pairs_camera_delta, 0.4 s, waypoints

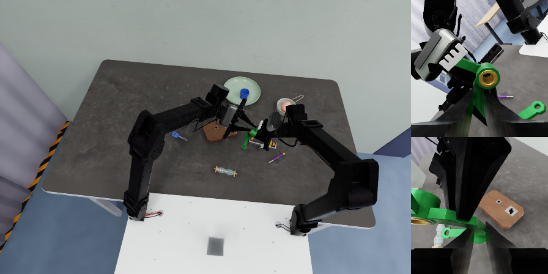R 184 -17 901, -82 5 57, 35 -75 57, 15. L 178 -34 852, 90 45 1, -43 86 27, 14. Camera 911, 1 -52 -86

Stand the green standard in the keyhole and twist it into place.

R: position x=+0 y=+0 z=+0 rotation rx=-0.2 ry=+0.2 rz=+0.4 grip=-15 | L: position x=+1 y=+0 z=+0 rotation rx=+0.3 ry=+0.0 rz=-0.1 grip=+15
